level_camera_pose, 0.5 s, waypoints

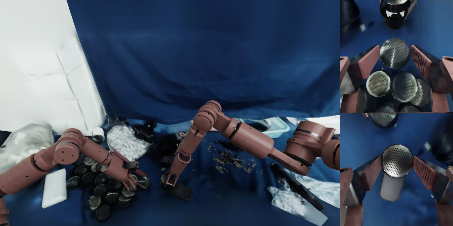R -9 602 365, -31 95 6, 20 0 98, 53. L -111 619 360, 56 82 4, 7 0 -100, 54. Base. Camera 672, 0 60 80, 100 1 0
R498650341469595506520500598053 L472655340556582504507500400054 B500500500

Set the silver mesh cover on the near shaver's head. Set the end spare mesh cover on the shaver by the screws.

R497652342469595506520500598047 L472655340556582504507500400048
